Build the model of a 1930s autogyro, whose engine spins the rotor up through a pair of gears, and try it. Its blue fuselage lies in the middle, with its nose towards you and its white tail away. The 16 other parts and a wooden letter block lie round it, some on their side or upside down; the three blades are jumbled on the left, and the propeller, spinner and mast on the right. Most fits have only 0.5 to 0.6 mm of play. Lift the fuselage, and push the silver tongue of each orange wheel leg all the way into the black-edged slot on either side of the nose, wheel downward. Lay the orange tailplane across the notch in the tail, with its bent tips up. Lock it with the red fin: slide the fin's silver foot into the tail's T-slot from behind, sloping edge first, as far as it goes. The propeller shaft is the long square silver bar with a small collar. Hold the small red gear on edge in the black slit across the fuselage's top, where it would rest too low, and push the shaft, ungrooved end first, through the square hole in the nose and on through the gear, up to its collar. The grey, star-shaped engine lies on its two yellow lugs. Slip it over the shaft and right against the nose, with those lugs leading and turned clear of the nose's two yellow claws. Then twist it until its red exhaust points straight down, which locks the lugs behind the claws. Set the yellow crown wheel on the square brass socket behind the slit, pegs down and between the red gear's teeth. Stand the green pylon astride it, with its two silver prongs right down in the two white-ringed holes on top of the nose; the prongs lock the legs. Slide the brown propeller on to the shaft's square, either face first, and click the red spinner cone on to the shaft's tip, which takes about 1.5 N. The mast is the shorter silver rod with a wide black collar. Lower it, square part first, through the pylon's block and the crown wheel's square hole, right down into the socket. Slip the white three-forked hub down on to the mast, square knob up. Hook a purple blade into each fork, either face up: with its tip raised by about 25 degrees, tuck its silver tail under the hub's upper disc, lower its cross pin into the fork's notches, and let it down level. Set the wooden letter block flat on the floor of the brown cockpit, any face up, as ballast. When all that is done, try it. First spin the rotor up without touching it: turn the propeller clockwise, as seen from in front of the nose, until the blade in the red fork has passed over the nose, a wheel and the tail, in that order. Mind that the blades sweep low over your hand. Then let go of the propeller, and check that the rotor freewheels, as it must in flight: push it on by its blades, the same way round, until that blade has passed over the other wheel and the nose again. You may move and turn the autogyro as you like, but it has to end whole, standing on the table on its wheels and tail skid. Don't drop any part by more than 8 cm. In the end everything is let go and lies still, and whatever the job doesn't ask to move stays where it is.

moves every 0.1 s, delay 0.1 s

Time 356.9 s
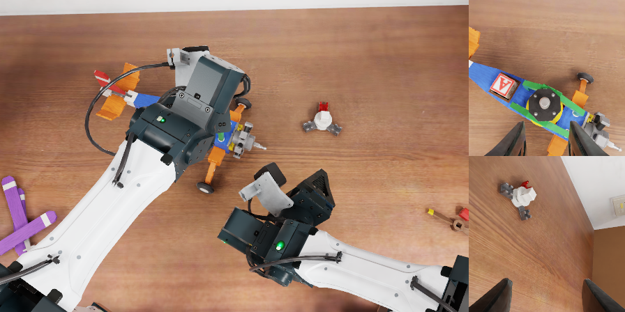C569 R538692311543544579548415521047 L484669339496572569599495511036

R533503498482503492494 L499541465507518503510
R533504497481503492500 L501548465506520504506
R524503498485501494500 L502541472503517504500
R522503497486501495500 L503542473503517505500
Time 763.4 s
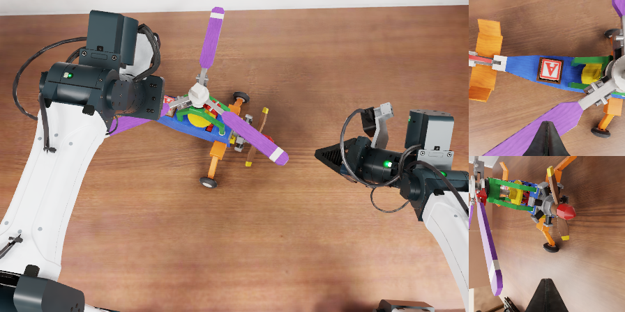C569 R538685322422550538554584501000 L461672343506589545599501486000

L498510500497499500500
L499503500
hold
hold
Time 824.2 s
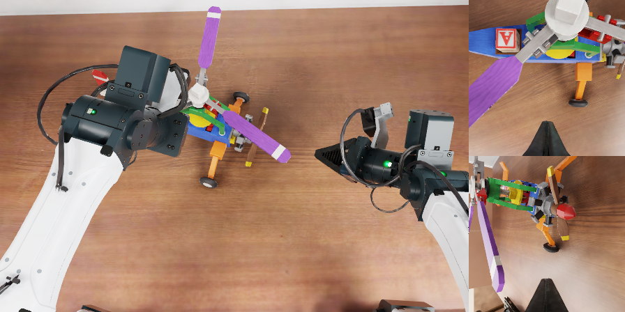C569 R538685322422550538554584501000 L472673328511591541596501472000

L480487526501493500500
L481503526499493500500
L484515520497494501500
L488514517497495501500
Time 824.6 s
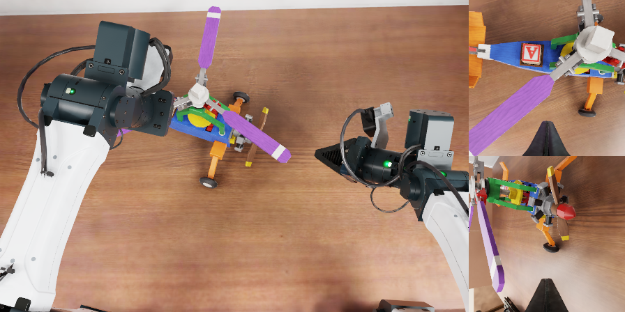C569 R538685322422550538554584501000 L466668335508590543598501479000

L491513515499497500500
L492512513500497500500
L494514510
L495518508498498501500
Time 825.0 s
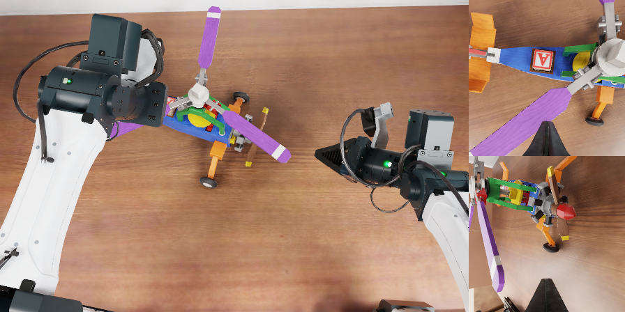C569 R538685322422550538554584501000 L463669339507589545599501483000

L494521507497498501500
L494523505496498501500
L493525504495498501500
L495524502494499501500
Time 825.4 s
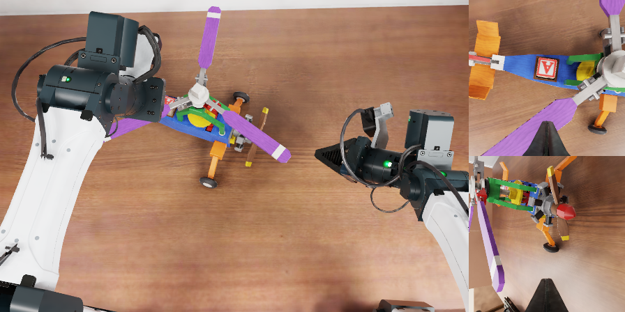C569 R538685322422550538554584501000 L462669341507588547599501484000

L496523500494499501500
L497520499495499501500
L498519499496499501500
L498519499496499501500
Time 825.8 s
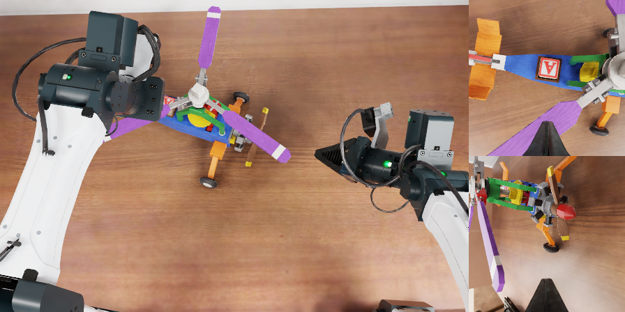C569 R538685322422550538554584501000 L462671342506589546599501485000

L498519499495500501500
L498515499496500501500
L498510500
L499505499
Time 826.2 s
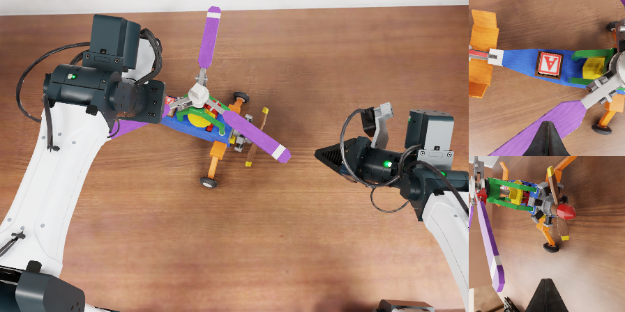C569 R538685322422550538554584501000 L461675341505590542599501485000

hold
hold
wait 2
L498489510500499500500
L495479519500498500500
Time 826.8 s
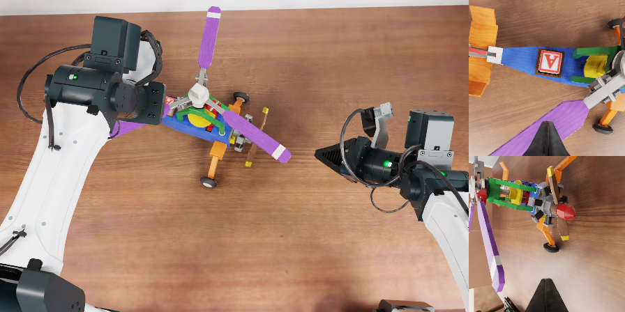C569 R538685322422550538554584501000 L461676341505591541599501486000

L496492523
L497508521504498499500
L499520512
L499529502
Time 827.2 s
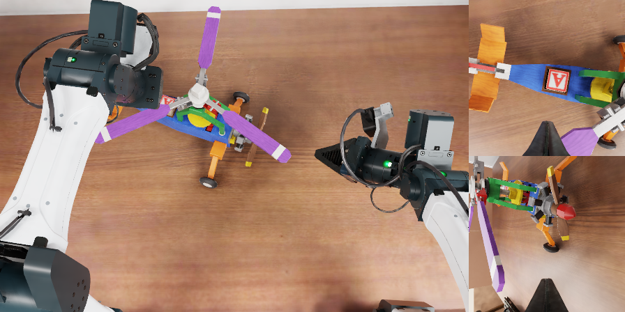C569 R538685322422550538554584501000 L460675348505590544599501488000

L500529494
L501525491
L504514481499502500500
L507500473500503500500
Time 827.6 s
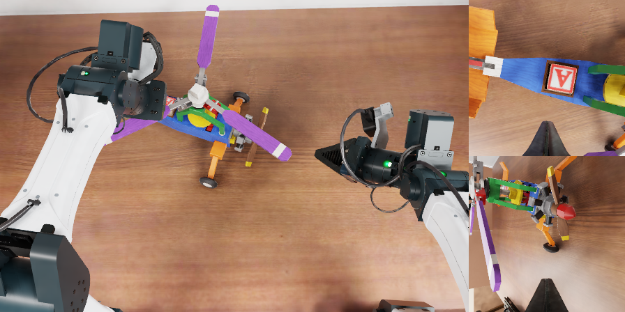C569 R538685322422550538554584501000 L459687347504591541599501488000

L513489469503505500500
L518484469505507499500
L521486473504508499500
L520490477503508499500
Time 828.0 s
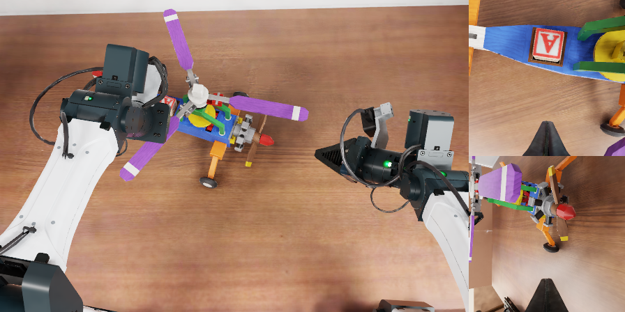C569 R538685322422550538554584501000 L462688337506591540599501484000

L519492482502507499500
L518492484502507499500
L518490487502506499500
L518490487502506500500
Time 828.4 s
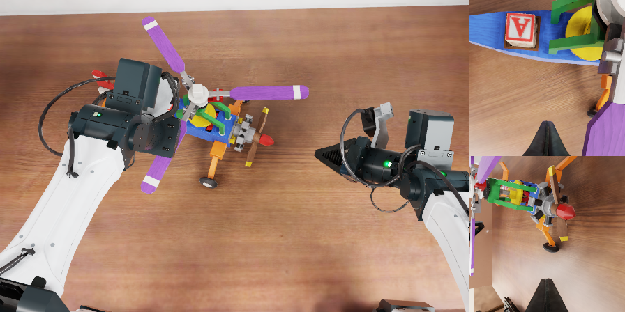C569 R538685322422550538554584501000 L467688332508591540597501478000

L515481489502505500500
L511472490502504500500
L506460495503502499500
L506447502507502498500
